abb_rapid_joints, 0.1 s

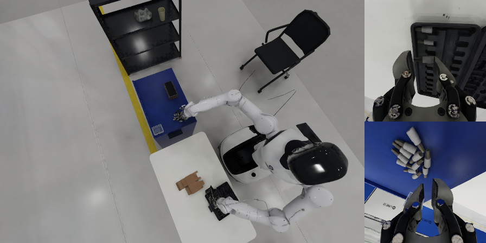R joints -38 -13 48 -68 149 25 -57, 438 -649 202, 34 -19 -92, -29 91 -29, 13. L joints 17 -74 -12 -60 57 -38 -54, 524 75 66, 22 -12 -97, -97 -3 -22, 31. Camera 641 -246 1531, -15 -27 -95, -88 48 0
T_ROB_R: MoveAbsJ [-38.3,-12.8,48.0,-68.3,148.8,25.2,-57.1], vmax, fine, tool0;
T_ROB_R: g_MoveTo 13.2;
T_ROB_L: MoveAbsJ [17.4,-74.3,-11.8,-60.4,56.7,-37.7,-54.4], vmax, fine, tool0;
T_ROB_L: g_MoveTo 31.4;

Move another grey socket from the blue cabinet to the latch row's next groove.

T_ROB_R: MoveAbsJ [-38.7,-15.5,51.7,-65.1,147.4,26.8,-59.6], vmax, fine, tool0;
T_ROB_R: g_MoveTo 13.0;
T_ROB_L: MoveAbsJ [17.1,-74.4,-11.5,-59.2,57.2,-38.3,-53.8], vmax, fine, tool0;
T_ROB_L: g_MoveTo 21.2;
